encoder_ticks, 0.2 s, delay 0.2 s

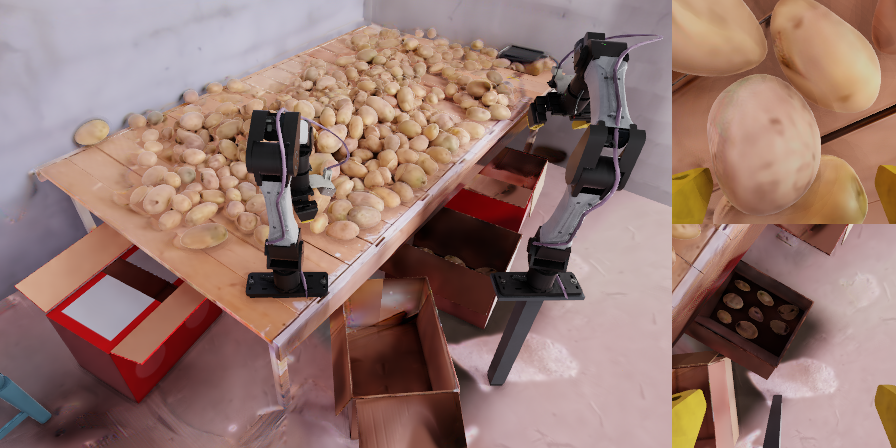R joints -14 77 97 -84 -5 -12, 269 -360 750, 44 -2 -90, -1 -100 2, 94. L joints -7 84 51 -58 -2 62, 227 289 513, -1 3 -100, -93 -37 0, 86. Camera -747 198 1325, 75 -1 -66, -1 -100 0
1893,2925,3148,1093,1992,1910,94,1972,3005,2628,1393,2029,2754,86

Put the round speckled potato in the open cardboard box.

1893,2925,3148,1093,1992,1910,94,1974,3024,2588,1495,2016,2745,85
